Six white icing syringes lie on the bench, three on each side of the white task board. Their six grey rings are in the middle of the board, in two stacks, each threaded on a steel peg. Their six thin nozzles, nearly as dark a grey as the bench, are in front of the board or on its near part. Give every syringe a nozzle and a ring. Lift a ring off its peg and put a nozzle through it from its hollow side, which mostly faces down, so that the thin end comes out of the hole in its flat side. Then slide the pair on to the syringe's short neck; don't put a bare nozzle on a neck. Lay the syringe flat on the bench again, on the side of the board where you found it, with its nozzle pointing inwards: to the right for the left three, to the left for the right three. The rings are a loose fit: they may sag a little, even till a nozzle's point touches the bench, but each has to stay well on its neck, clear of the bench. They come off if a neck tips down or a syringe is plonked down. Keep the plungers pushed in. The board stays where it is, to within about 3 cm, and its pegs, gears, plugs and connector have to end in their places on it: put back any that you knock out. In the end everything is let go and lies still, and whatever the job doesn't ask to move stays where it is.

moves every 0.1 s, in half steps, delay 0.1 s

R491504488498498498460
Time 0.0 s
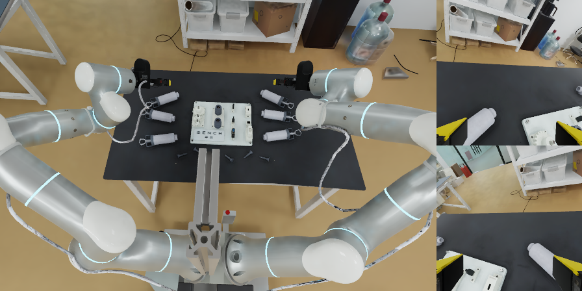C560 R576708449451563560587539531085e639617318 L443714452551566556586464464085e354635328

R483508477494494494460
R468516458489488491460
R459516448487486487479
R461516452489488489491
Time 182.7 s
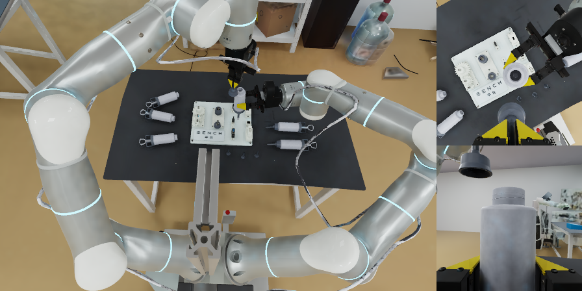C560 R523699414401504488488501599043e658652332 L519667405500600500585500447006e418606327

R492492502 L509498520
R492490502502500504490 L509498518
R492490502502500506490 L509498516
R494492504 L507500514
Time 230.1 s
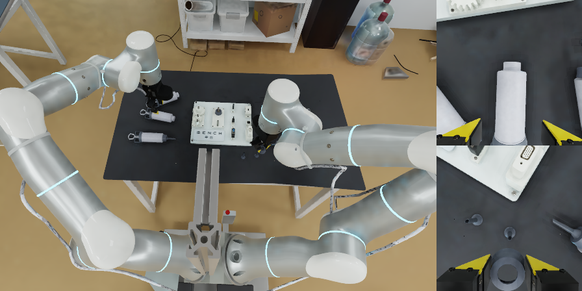C560 R553737379500600500588500547032e622602305 L434740435500600500477500403058e375628339

R504510500
R504506498
hold
hold
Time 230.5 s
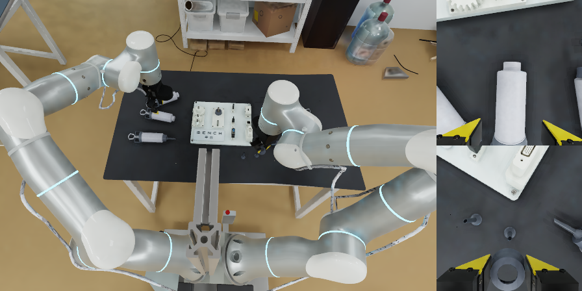C560 R553738379500600500589500547032e622602306 L434740435500600500477500403058e375628340

hold
R498506504 L500512500
R496510508 L500526500
R495520514 L502554496
R491528521 L502574494
R495522514 L499558488
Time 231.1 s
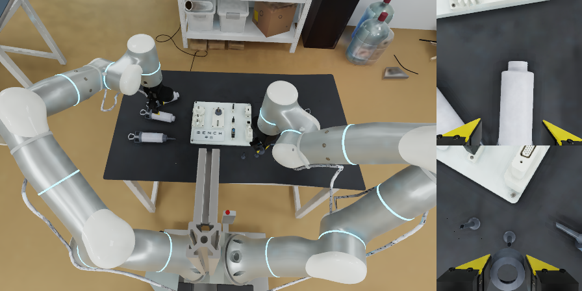C560 R552741381499600500589501546032e619602308 L435745437500600502477502403058e375630341

R497532510 L497552488
R493542512 L500550496
R498558506 L500546494
R502558502 L498532492
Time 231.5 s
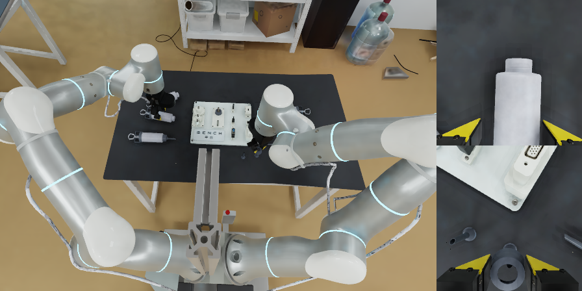C560 R550748383499600501588501547032e613603314 L435755436500600501477501403058e375634345

R506540498 L500514496
R508534496 L498506498500500500470
R502530500 L498504498500500500470
R504526496 L498504496500500500483
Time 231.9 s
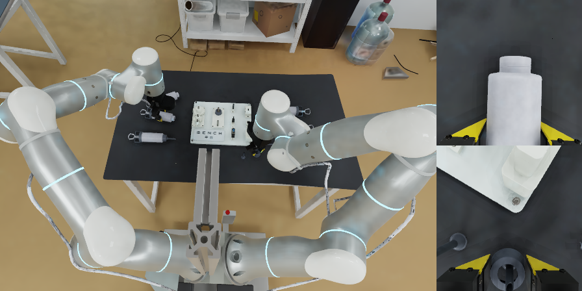C560 R550755384499600501589500547032e608605320 L435757436500600500477500403044e375635346

R504516496e501508514 L498502496500500502486
R502512498e505508510 L498502494498500502486
R500506500 L498502494498502500486
R500502498 L500502496
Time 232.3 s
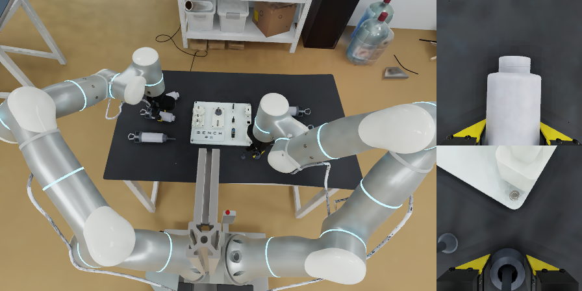C560 R551758383500600500589500546032e607606322 L435757435500600500477500403043e375635346

R498500500500500500514 L500502498
R498500500500500500509
R498500500500500500505
hold
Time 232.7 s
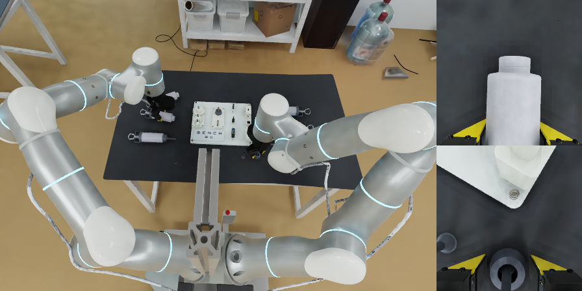C560 R551759383500600500589500546041e607606322 L435757435500600500476500403043e375635346

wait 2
R500492500
R500486500
R498484500
R496488502
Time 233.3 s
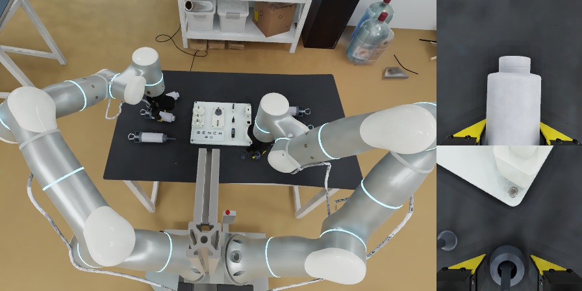C560 R552758383500600500589500546041e608606322 L435757435500600500476500403043e375635346

R498488500
R500486500
R498484500
R496486500
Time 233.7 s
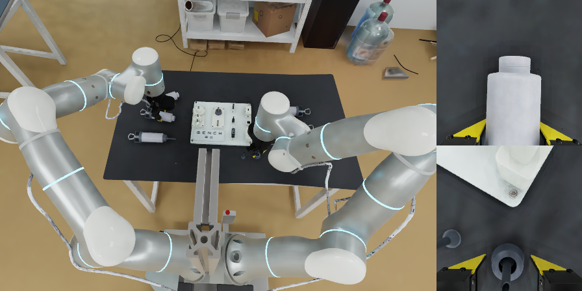C560 R552756383500600500589500546041e609606320 L435757435500600500476500403043e375635346

R496490500
R498494502
R500496502
hold
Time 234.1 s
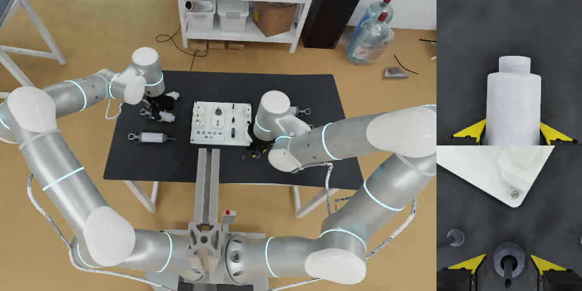C560 R551755383500600500589500546041e610605319 L435757435500600500476500403043e375635346

hold
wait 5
R500500500500500500460 L500488498
R500500500500500500460 L500474498
R500500500500500500474 L506446500500500494490
